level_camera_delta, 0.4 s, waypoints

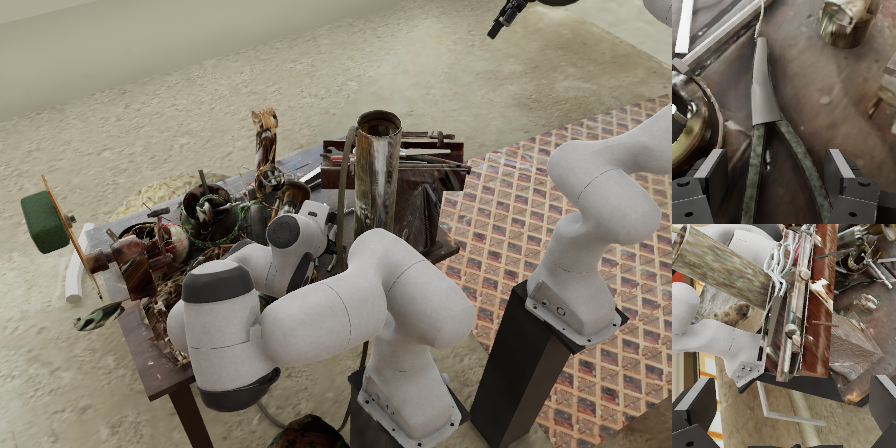R 377 701 1285, -57 52 -64, -11 72 69, 85. L -32 1127 980, 24 79 56, 92 -1 -39, 54. Camera 1150, -1 73 68, 100 1 0

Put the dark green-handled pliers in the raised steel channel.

R500500500500500500501 L505499505501500499501
